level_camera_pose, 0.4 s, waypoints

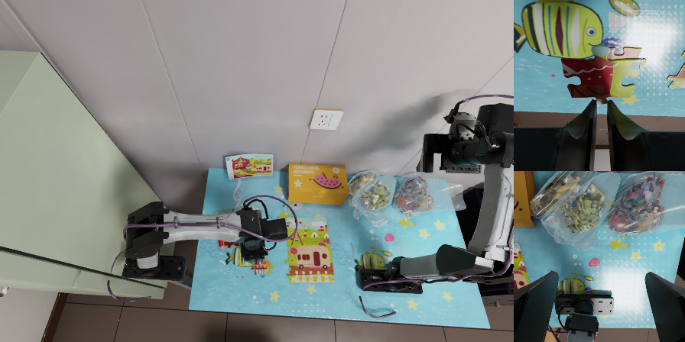R 511 677 371, 3 87 49, 100 -1 -4, 87. L -2 919 161, 5 100 0, 100 -5 9, 10. Camera 1001, 0 88 47, 100 -1 0
R628669343503587549600499496087 L500730290505600500600495509010

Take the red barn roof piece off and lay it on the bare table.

L497732265499600499600501504000
